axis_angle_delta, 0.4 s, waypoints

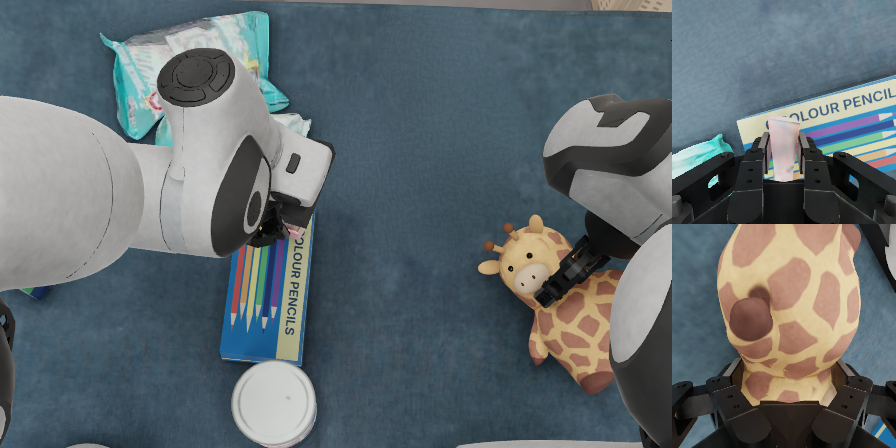R 266 -322 72, -28 30 -91, -62 67 41, 75. L 338 19 86, -6 -17 -98, -94 33 0, 23. Camera 21 -49 1027, 31 0 -95, 1 -100 0

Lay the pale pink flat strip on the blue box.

right position: 0.0 0.0 -0.5; rotation: -0.45 0.86 0.24 0.1; gripper: 3.6
left position: -0.1 0.2 -0.7; rotation: 0.98 0.20 0.07 0.1; gripper: 0.0
